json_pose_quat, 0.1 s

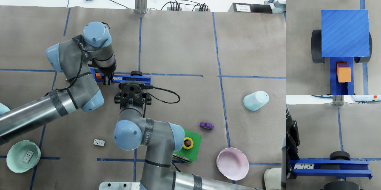R 477 11 86, 70 -1 -71, -2 -100 0, 56. L 550 118 48, 0 0 -100, 100 -2 0, 33. Camera 195 -22 807, 35 0 -94, 2 -100 1
{"right": {"position": [0.477, 0.011, 0.086], "rotation": [0.002, 0.925, -0.007, 0.381], "gripper": 0.056}, "left": {"position": [0.550, 0.118, 0.048], "rotation": [0.002, -0.714, -0.700, 0.001], "gripper": 0.033}}

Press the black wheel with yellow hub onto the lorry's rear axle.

{"right": {"position": [0.477, 0.010, 0.033], "rotation": [0.003, 0.925, -0.007, 0.381], "gripper": 0.015}, "left": {"gripper": 0.000}}
